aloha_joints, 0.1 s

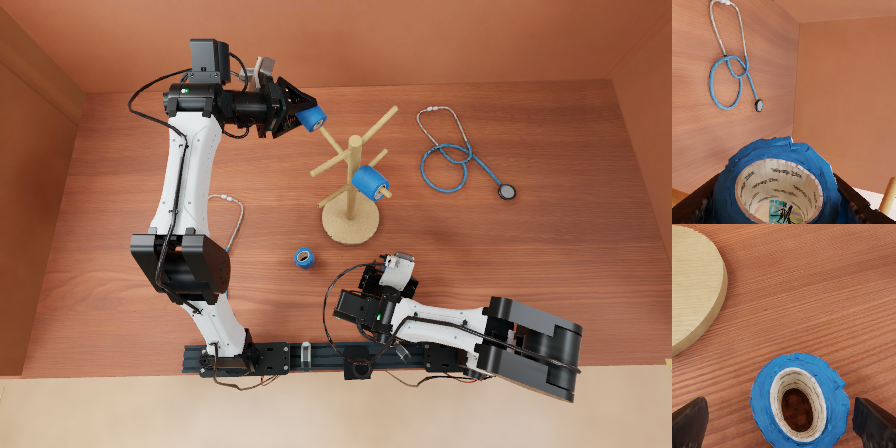R joints 70 90 33 -27 48 88, 196 -85 52, 72 -20 -67, -33 -94 -7, 74. L joints -2 116 116 -59 61 -32, 455 90 318, 23 -88 -41, 4 -42 91, 47. Camera 26 32 905, 32 1 -95, -2 -100 -2
[-0.042, 2.020, 2.028, -1.025, 1.064, -0.556, 0.50, 1.224, 1.571, 0.581, -0.479, 0.840, 1.532, 0.78]

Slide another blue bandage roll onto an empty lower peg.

[-0.042, 1.991, 2.023, -1.036, 1.056, -0.561, 0.34, 1.178, 1.628, 0.555, -0.406, 0.822, 1.462, 0.78]
